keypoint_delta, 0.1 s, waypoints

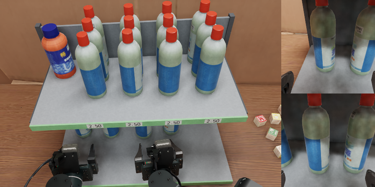R 14 646 370, -14 12 98, 99 0 14, 88. L -223 649 366, -6 13 99, 100 0 7, 85. Camera 793, -3 74 67, 100 5 0

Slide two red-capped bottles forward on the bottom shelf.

R481544551481507488487504504 L481541561517509493508507505
